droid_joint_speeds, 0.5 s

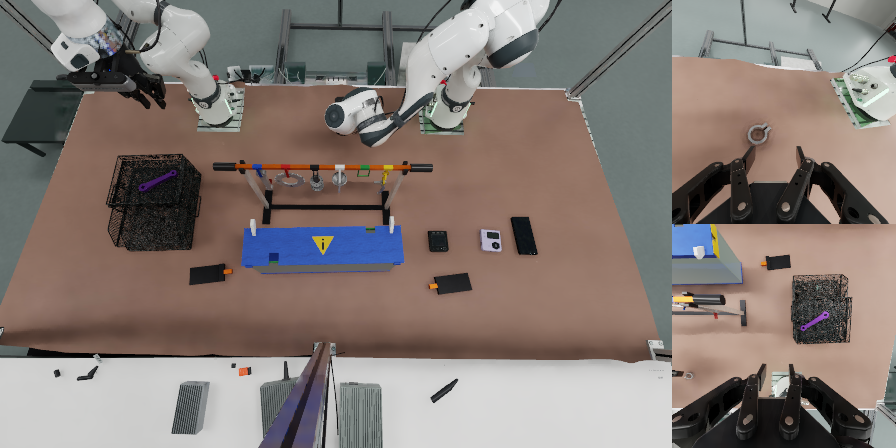R joints 55 -51 -29 -133 -23 86 34, 322 -480 438, 0 0 -100, -1 -100 0, 40. L joints -11 34 -52 -126 7 117 115, 112 123 74, -51 30 -81, 20 95 23, 68. Camera 868 27 1050, -31 0 -95, -1 100 0

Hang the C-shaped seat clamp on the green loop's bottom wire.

[0.00, 0.00, 0.00, 0.00, 0.00, 0.00, 0.00, 0.54, -0.02, 0.21, -0.01, 0.11, 0.05, -0.10, 0.25, 0.22]
